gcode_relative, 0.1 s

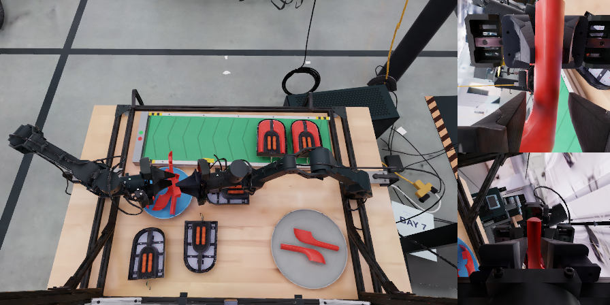R -41 163 195, -25 94 23, 32 -14 94, 19. L -12 192 189, 23 -95 -23, -31 15 -94, 33. Camera -299 3 1034, 41 1 -91, 1 -100 0

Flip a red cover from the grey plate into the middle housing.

T1 G91 G1 X0.0 Y0.0 Z0.0 A0.0 B0.0 C0.0 S14.2
T2 G91 G1 X0.0 Y0.0 Z0.0 A0.0 B0.0 C0.0 S24.1
